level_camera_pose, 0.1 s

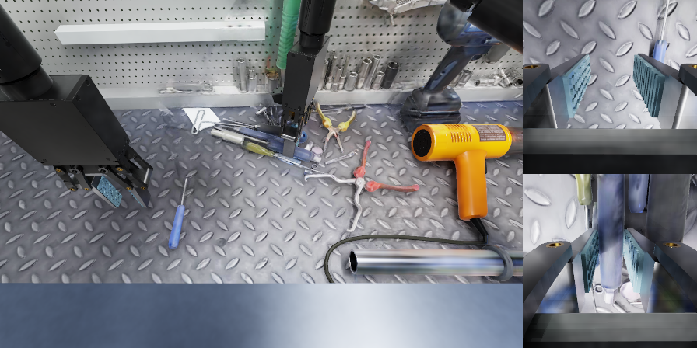R 61 398 350, -6 99 -13, 40 14 91, 22. L -215 346 198, 0 100 0, 100 0 2, 38. Base. Head 0 55. Camera 422, -1 82 57, 100 1 0
R515599338494599487540514591022 L446587299500600500600500502038 B500500500 E500500

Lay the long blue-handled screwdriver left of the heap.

R515599338494599488540514590000 L446587299500600500600500502040
